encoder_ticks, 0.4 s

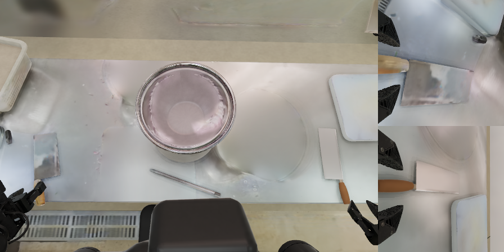R joints 65 -53 -19 -66 -69 -30 36, 158 -686 87, 82 -1 -57, -1 -100 1, 60. L joints 80 54 43 -106 81 12 9, 209 630 63, 54 24 -81, 40 -92 0, 64. Camera 130 21 1055, 33 -2 -94, 1 -100 3
2787,1448,1837,1297,1261,1707,2456,60,2963,2657,2535,845,2970,2190,2150,64

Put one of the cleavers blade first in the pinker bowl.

2787,1448,1837,1297,1261,1707,2456,60,2901,2695,2458,903,2971,2162,2149,64
